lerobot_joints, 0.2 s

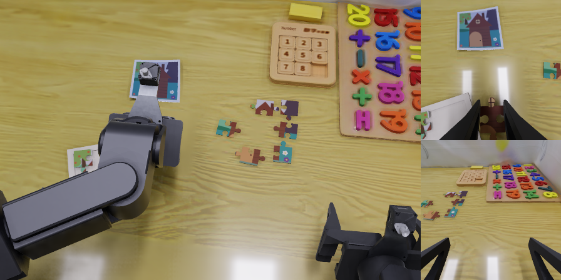R joints 13 12 7 -114 -10 -11 31, 387 -223 78, 93 1 -36, 0 -100 -3, 99. L joints 42 -20 -68 92 40 60 -61, 503 93 54, 57 -1 -82, -3 -100 -1, 28. Camera 108 -27 760, 49 4 -87, 8 -100 0
{"right_j1.pos": 13.1, "right_j2.pos": 11.8, "right_j3.pos": 6.7, "right_j4.pos": -114.3, "right_j5.pos": -9.9, "right_j6.pos": -11.0, "right_j7.pos": 30.7, "right_grip.pos": 99, "left_j1.pos": 41.7, "left_j2.pos": -20.3, "left_j3.pos": -68.0, "left_j4.pos": 92.0, "left_j5.pos": 40.5, "left_j6.pos": 59.7, "left_j7.pos": -60.6, "left_grip.pos": 28}

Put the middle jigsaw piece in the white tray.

{"right_j1.pos": 13.1, "right_j2.pos": 11.8, "right_j3.pos": 6.7, "right_j4.pos": -114.3, "right_j5.pos": -9.9, "right_j6.pos": -11.0, "right_j7.pos": 30.7, "right_grip.pos": 100, "left_j1.pos": 39.8, "left_j2.pos": -23.9, "left_j3.pos": -67.0, "left_j4.pos": 96.9, "left_j5.pos": 40.0, "left_j6.pos": 61.8, "left_j7.pos": -60.5, "left_grip.pos": 24}
